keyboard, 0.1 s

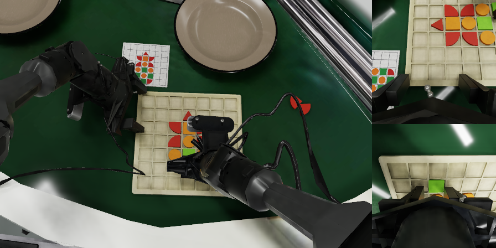R 85 845 242, -4 96 28, -100 -4 1, 33. L -54 844 362, 50 87 1, -2 3 -100, 76. Camera 865, 5 93 36, 100 -5 0

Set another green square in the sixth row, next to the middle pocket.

R> a2 r6 i1 j1 z6
